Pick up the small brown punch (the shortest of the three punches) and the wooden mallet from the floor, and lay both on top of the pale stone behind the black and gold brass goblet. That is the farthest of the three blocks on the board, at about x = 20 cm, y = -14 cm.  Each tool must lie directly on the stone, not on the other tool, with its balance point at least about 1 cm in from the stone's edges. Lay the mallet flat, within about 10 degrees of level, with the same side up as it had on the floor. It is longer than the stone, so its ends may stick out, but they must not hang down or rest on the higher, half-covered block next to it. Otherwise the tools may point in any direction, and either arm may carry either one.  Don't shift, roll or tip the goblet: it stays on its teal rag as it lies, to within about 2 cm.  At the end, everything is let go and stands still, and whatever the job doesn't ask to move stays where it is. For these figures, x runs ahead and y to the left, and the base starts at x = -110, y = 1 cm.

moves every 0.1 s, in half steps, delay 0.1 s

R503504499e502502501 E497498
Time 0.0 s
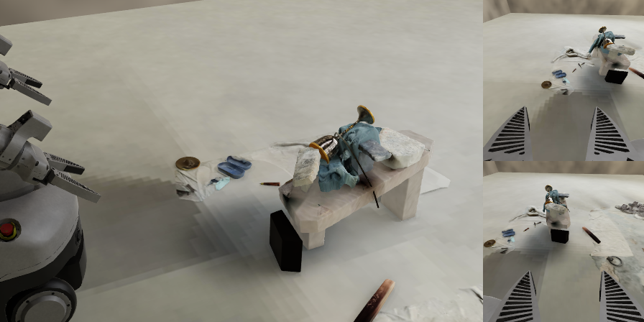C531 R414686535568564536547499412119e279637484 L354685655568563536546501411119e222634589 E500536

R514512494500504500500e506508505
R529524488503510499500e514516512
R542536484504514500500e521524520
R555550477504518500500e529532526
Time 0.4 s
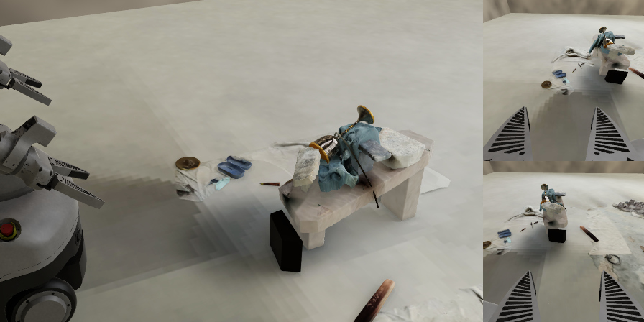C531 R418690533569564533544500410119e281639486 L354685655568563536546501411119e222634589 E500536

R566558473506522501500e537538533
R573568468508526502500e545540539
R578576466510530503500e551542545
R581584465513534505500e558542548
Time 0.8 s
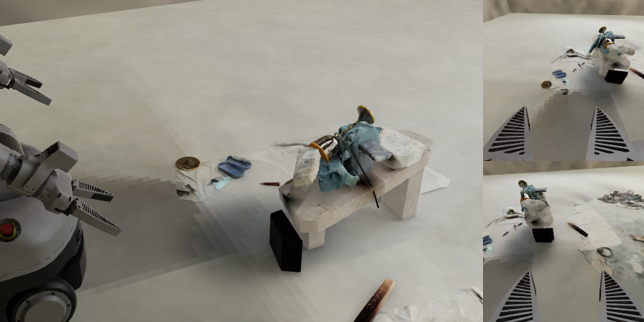C531 R430704527572565524528504404119e288646492 L354685655568563536546501411119e222634589 E500536

R579590465515536506500e563540553
R574598466516538508500e567536557
R566604473517540511500e572532560
R556608484518542514500e576528562
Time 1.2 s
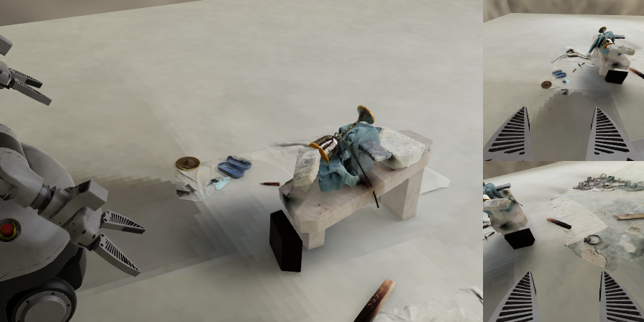C531 R444725518573568511501514401119e301653502 L354685655568563536546501411119e222634589 E500536

R543614495520544517500e580522564
R529616509521542520500e581516565
R514614525522540523500e581508565
R498610544520538526500e580502562
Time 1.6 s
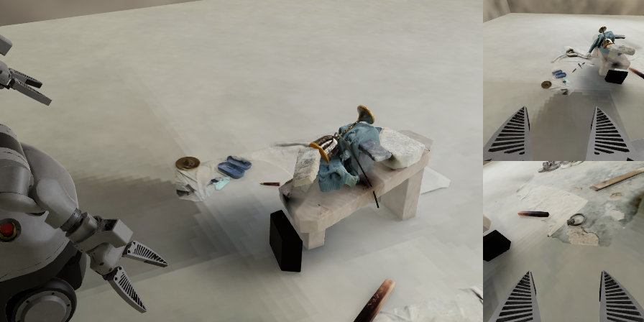C531 R450749516564577499469524408119e316657514 L354685655568563536546501411119e222634589 E500536

R484604561521536529500e579496561
R473594574520534531500e575492559
R460580585517530532500e569486554
R454568593517526532500e562484550
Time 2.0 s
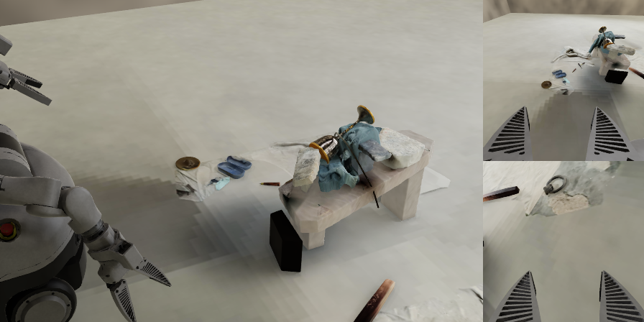C531 R443771527544590496442525423119e330656526 L354685655568563536546501411119e222634589 E500536

R450554591517522529500e556482545
R451540590513518527500e547480540
R452528583510512523500e541482535
R461516570509510518500e531484527
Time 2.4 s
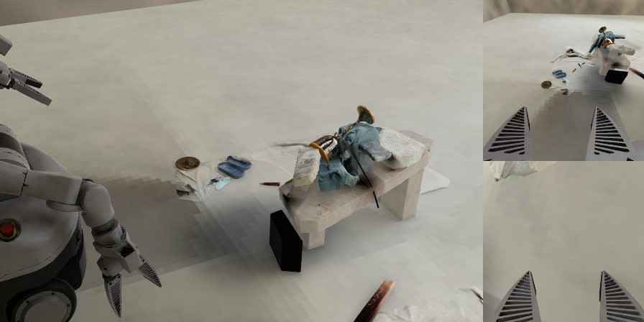C531 R431783544524597500427518434119e341653534 L354685655568563536546501411119e222634589 E500536

R470510554508508515500e522488518
R483504532504504509500e514492512
R496500512e506496505
R500498504
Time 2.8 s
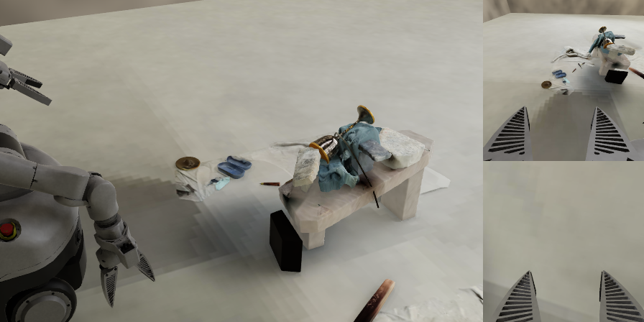C531 R426785553515599503423514438119e345651537 L354685655568563536546501411119e222634589 E500536

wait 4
B505498505
B509496510
B514495515
B518493517
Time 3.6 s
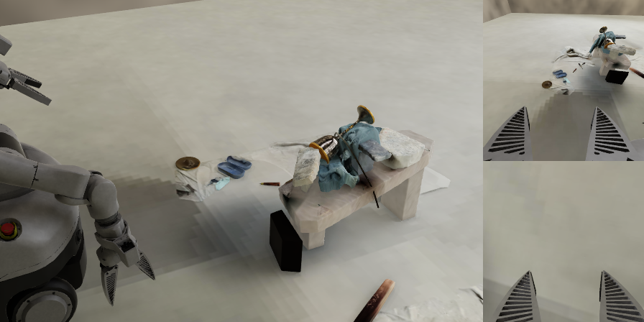C531 R426785555515599503423514438119e346651538 L354685656568563537547501412119e223634589 E500536

B520493518
B521492518
B521492518
B521492517
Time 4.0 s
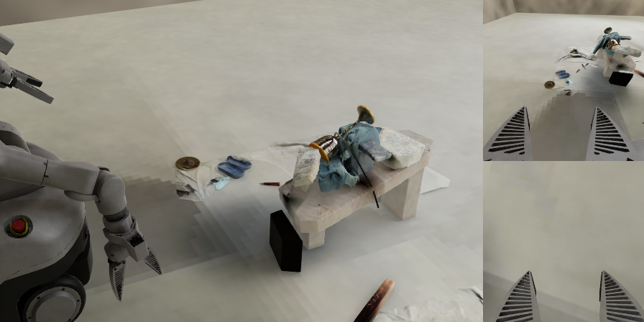C531 R430785560515599504425514435119e350651540 L355685658567563539550501414119e226634586 E500536

B522492517
B522492517
B522491518
B522491518
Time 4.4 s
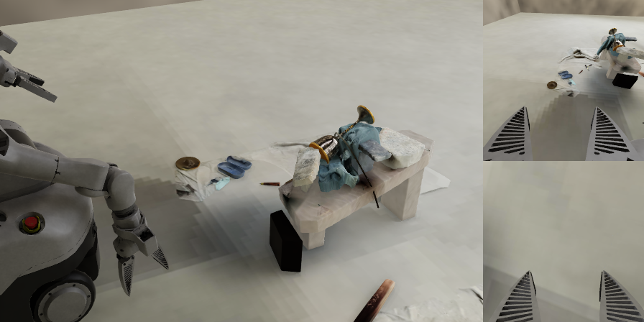C531 R435785565515599504428514432119e356651542 L356685661565563542553501415119e230634584 E500536

B521491518
B521491518
B521492517
B521492517
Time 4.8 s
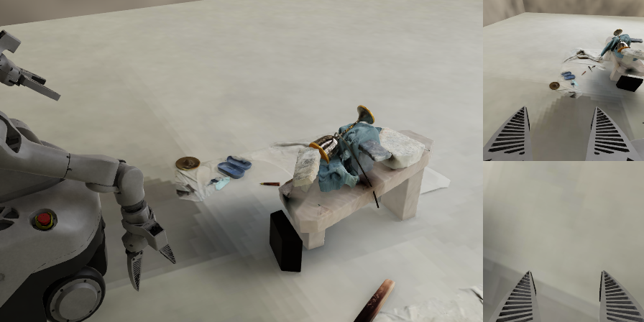C531 R440785570515599505430514430119e361651545 L357685663564563544556501417119e234634582 E500536

B521492517
B521491518
B521491518
B521491518
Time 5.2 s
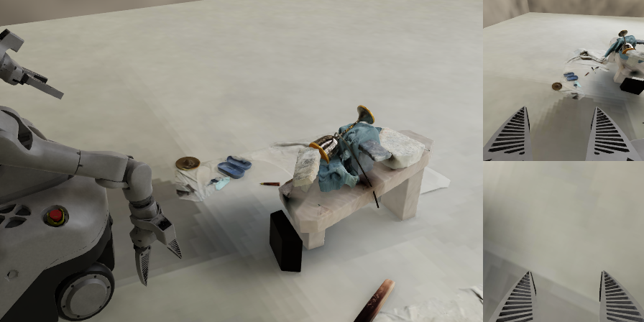C531 R444785576515599505433514427119e367651548 L358685666562563546559501420119e238634580 E500536

B521491517
B521492517
B521492517
B521492518
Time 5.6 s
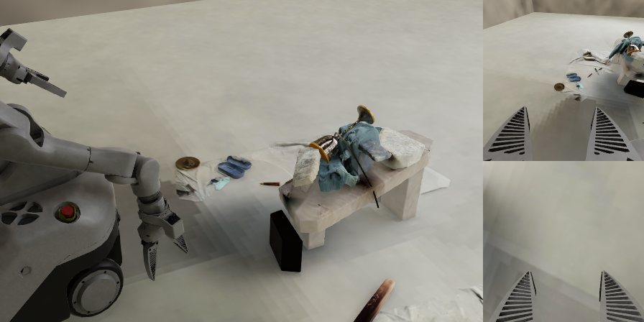C531 R448785581514599506435514425119e372651551 L359685668560563548562501422119e242634579 E500536

B521491518
B522491518
B522491518
B522491518
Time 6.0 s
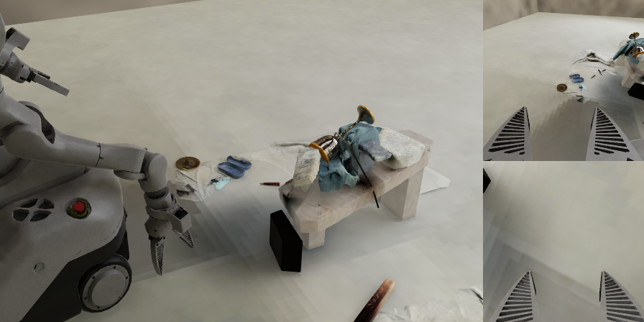C531 R452785587514599506438514423119e377651554 L360685671558563551565501424119e246634577 E500536

B521491517
B521491517
B521491518
B521491518
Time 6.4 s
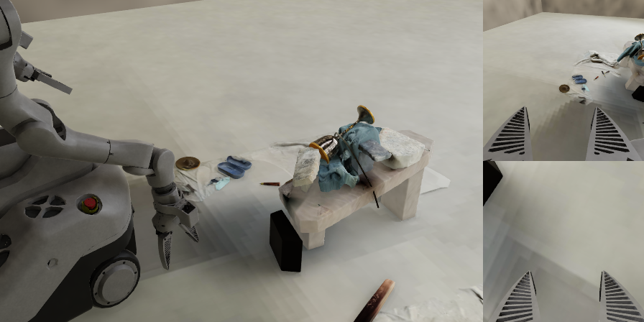C531 R456785593514599507441514421119e382651557 L361685673557563553568501426119e250634576 E500536

B521491518
B521492518
B521492518
B521492518
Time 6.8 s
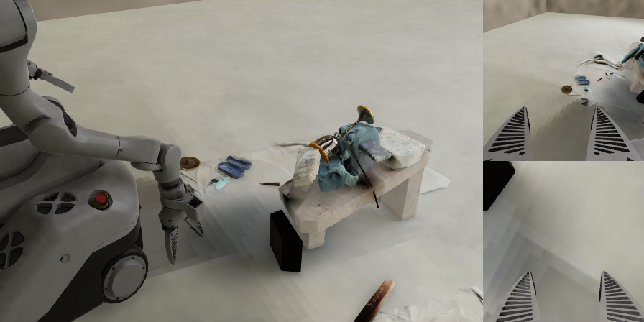C531 R460785599514599507444514418119e387651560 L362685676555563555570501429119e255634574 E500536

B521491517
B521491517
B521491517
B521491518
